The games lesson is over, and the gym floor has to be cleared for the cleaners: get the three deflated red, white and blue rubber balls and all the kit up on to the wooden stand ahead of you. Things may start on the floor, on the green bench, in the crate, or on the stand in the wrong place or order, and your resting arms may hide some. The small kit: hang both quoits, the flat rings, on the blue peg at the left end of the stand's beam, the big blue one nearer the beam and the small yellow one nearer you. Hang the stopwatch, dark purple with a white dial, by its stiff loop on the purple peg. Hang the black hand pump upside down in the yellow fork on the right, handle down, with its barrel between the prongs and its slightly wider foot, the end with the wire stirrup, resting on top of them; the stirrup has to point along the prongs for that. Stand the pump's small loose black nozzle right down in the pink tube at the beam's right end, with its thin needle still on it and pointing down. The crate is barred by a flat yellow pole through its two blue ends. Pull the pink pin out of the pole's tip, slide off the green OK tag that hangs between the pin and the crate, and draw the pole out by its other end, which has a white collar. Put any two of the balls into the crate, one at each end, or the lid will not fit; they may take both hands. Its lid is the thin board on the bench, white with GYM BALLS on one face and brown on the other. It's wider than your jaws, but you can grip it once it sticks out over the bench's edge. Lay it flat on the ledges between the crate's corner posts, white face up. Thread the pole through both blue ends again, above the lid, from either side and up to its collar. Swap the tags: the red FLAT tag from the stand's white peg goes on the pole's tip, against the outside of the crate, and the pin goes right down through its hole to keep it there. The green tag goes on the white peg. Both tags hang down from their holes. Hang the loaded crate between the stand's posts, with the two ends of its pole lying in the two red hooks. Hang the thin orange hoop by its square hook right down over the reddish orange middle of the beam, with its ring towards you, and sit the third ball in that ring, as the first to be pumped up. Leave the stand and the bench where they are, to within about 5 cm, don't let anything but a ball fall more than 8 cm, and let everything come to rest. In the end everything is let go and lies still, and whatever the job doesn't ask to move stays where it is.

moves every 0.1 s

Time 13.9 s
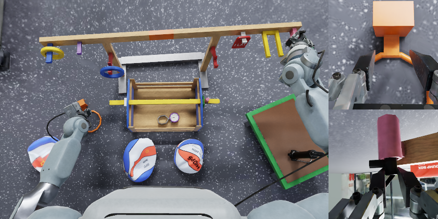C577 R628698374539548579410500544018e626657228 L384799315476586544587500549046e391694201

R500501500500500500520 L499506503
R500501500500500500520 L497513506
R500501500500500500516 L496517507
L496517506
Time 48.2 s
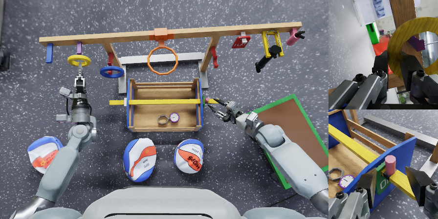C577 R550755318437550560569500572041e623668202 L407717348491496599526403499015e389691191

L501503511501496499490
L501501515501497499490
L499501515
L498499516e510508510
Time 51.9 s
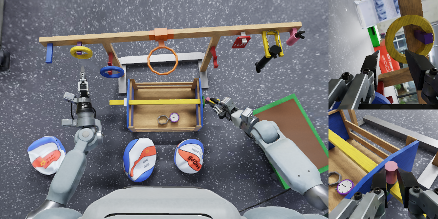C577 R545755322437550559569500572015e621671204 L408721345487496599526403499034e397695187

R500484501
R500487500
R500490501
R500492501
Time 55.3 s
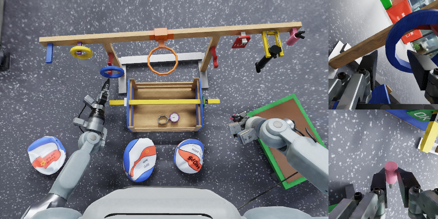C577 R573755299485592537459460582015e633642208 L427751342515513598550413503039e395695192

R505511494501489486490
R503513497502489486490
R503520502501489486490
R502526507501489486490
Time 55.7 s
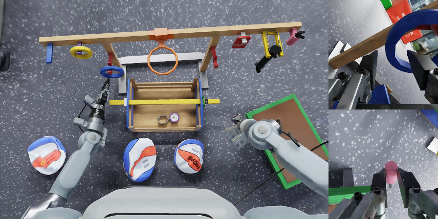C577 R576762299499592538438469572015e630651210 L427751342515513598550413503039e395695192

R503529513501491487490
R502531514500492488490
R501531516500493489490
R502531516500493490490
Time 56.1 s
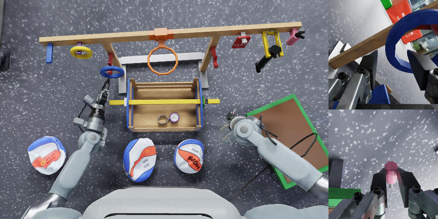C577 R576772305509591540426479564015e625664214 L427751342515513598550413503039e395695192

R502531517500494490490
R504531517500494490490
R502531516499493490490
R504531516499494490490
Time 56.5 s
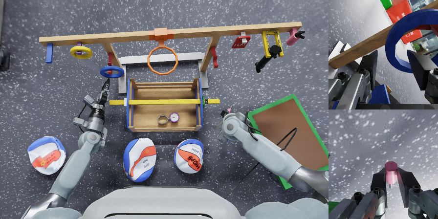C577 R576786313519588543417491555015e616676221 L427751342515513598550413503039e395695192

R503531515500495491490e478524513
R503529512500496492490e480521510
R502519505499498495490
R502514503499498497490
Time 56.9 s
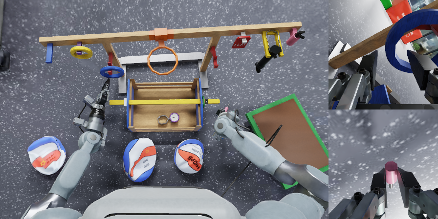C577 R576795317524586544414498551016e609683225 L427751342515513598550413503039e395695192

R503514504
R501511502
R502510501
R501510501
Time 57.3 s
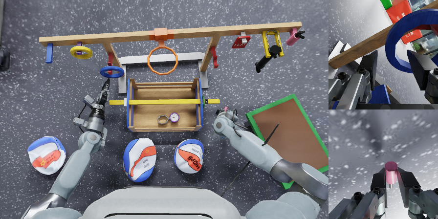C577 R577799318524586544413499550016e607685226 L427751342515513598550413503039e395695192

R501511499
R501506500500500499490
R501506500
R500507500
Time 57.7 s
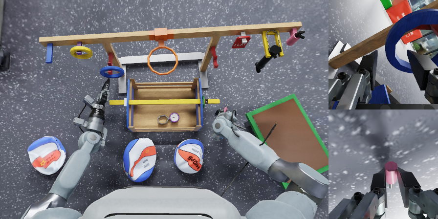C577 R577802318525586544413499550016e605686226 L427751342515513598550413503039e395695192

R501508500
R501508500
R501506500
R500503500
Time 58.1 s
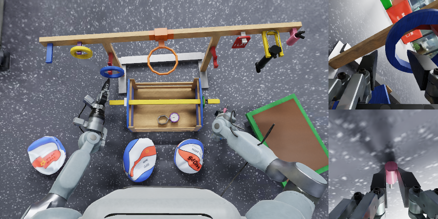C577 R577805318525586544413500550016e604687227 L427751342515513598550413503039e395695192

hold
hold
hold
R500500500500499500520 L502503506500497500500
R500500500500500500520 L503505513501494500500
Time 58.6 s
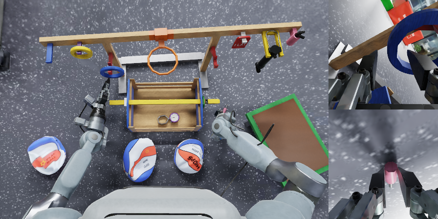C577 R577805318525586544413500549024e604687227 L428751344512513598550413505039e397696194

R501500500500500500516 L505503517501496500500
L502503518
L499500511500500500467
L500500503500500500467
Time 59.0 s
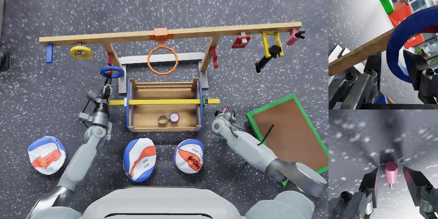C577 R577805318525586544413500549034e604687227 L429752349510512599549413505022e400699198

L499501500500500500478
L499500500500500500492
L499500500500500500492
L499500500500500500492
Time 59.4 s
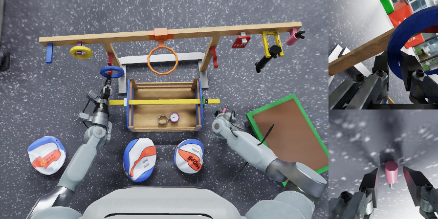C577 R577805318525586544413499549034e605687226 L429752349511512599549413505015e400699198

R498492496
R495484491
R491478488
R489475487
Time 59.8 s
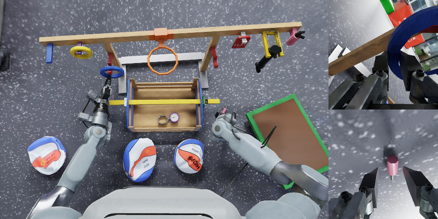C577 R576800315525586544413500550034e607685225 L429752349511512599549413505015e400699198

R490477489
R490480491
R493489495 L500495500
R496496498 L500490500
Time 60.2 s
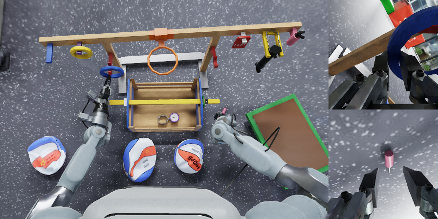C577 R573792312525586544413500549034e611682223 L428752349510513599550413506015e400699197

L501485500
L501483500
L501485499
L502486497
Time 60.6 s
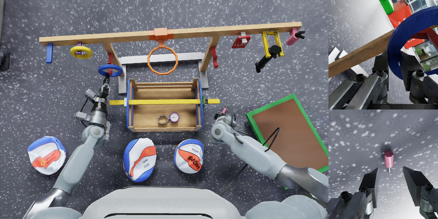C577 R573792311525586544413500549034e611682222 L428747348510513599550413506015e397697195

L502491491
L502495485
L502498482e501498483
L502497483e502498484
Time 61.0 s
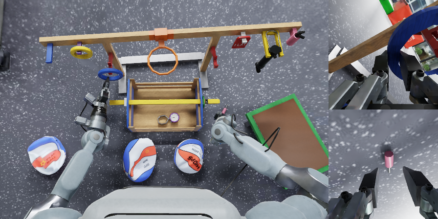C577 R573792311525586544413499549034e611682222 L429746343511513599550413506015e396696191

L502497486
L502497490
L501497492
L501496493
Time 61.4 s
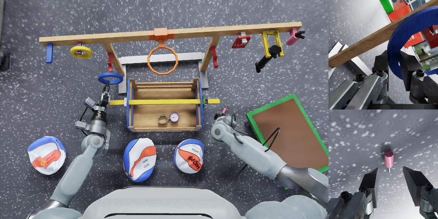C577 R573792311525586544413499549034e611682222 L429746338511513599549413506015e396695187

L501496493
L501496493
L501497493
L501497495
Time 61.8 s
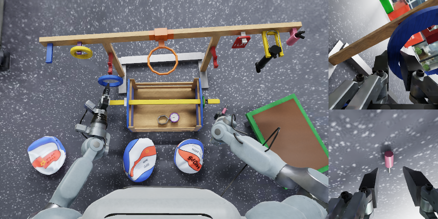C577 R573792311525586544413499549034e611682222 L430746335511513599549413506015e396694185

L501497498
L500496500
L500496500
L500496500
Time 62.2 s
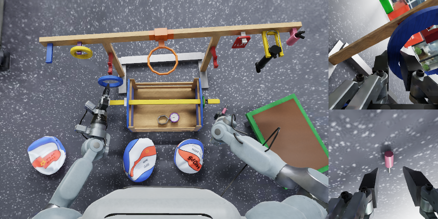C577 R573792311525586544413499549034e611682222 L430745335511513599549413506015e396694184

L501498500
hold
hold
hold
R500490496498503503540 L490495498
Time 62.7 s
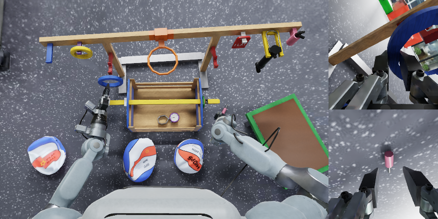C577 R573792311524587543414499550040e611681222 L429745335511512599549413505015e395693184

R500481492496505506540 L480492495
R499470493496507509532 L472490494
R497466490495508511513 L472490493
R498472494496505508500 L479492495
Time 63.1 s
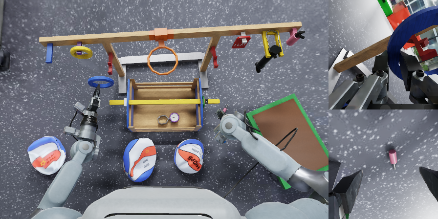C577 R573781306517592534420493560077e617675220 L419741332510512599549413505015e390688181

R498472494495506508500 L478491495500501501490
R496469490493509512500 L473489494
R499476498497506508500 L478492497
R499480500497506507500 L480492498
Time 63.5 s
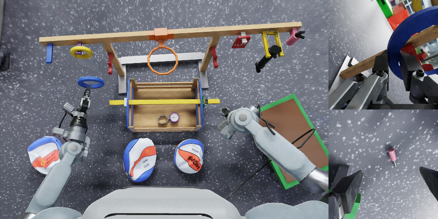C577 R572771303508597525428488569077e621669218 L410737331511512599550414505015e385683179

R494479494493509511500 L475490497499502500490
R497476502493511512500 L465486500
R496479507494511512500 L465485502e491488496
R497484508494512512500 L466486504500501501490e493491498
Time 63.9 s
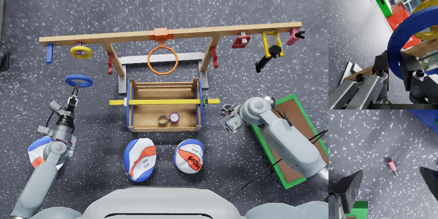C577 R569763302493599513443485581077e623666219 L399731331514512598550414504015e380677178

R497487508493512512500 L465486507
R497488509493512512500 L464486509
R495488510493512513500 L466487510499501501490
R494491512493512513500 L467487511
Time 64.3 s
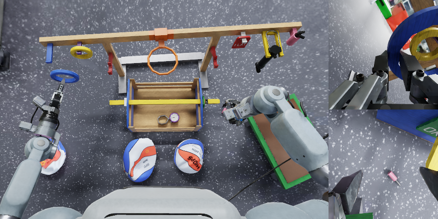C577 R566758304476597504460487591077e622667221 L385725334515513598551414503015e376673180

R494493514493512512500e498501512 L466485512
R491496516493511513500e496502514 L471486511
R491500518494511513500 L473488510
R488504519494512513500 L484494506
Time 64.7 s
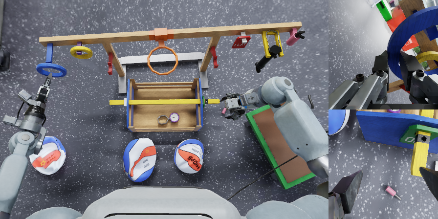C577 R561757309457590499478490597077e620670226 L375720338515513598551414503015e372670183

R487504522493512514500 L493498502
R486504524493512514500e488510520
R487505524494512514500e489507520
R488512517496508509500
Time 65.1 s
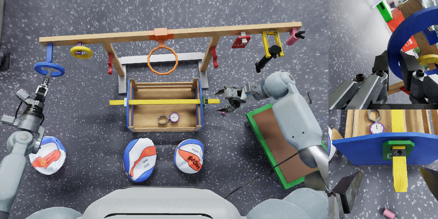C577 R554758318440580500495497600077e614674232 L374720338515513598551414504015e372669183

R488515510497505505500
R487513506498503504500
R491509505499502503500
R493508503e499498508
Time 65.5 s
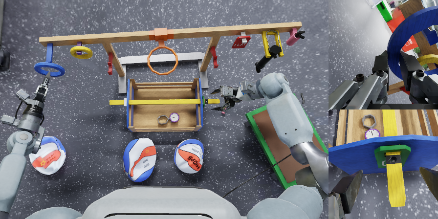C577 R550762320436577500500500600077e611678234 L374720338515513598551414504015e372669183

R494508502e501495507
R496508500
R496507499
R494506500
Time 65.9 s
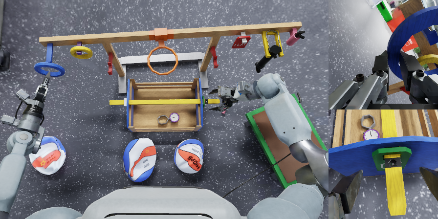C577 R547765321436577500500500600077e610677236 L374720338515513598551414504015e372669183

R495507500
R496506500
R498504500
R499502500e502496503
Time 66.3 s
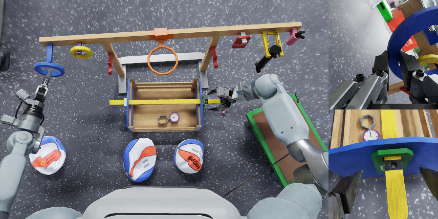C577 R546766321436576500500500600077e610678236 L374720338515513598551414504015e372669183

Re502496503
hold
hold
hold
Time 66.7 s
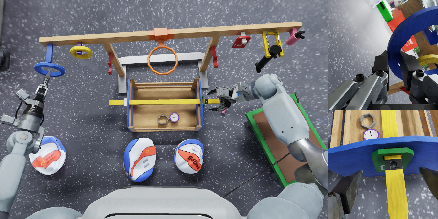C577 R546766321436577500500500600077e610677237 L374720338515513598551414504015e372670184

hold
L500502506
L500503512500501499490
L500502515
L500500515
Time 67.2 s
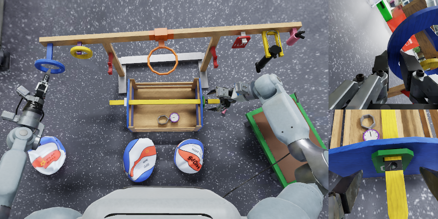C577 R546766321436577500500500600077e610677237 L374720342516513598551414504015e372671187

L500500515
L501500515
L500501515
L501500515
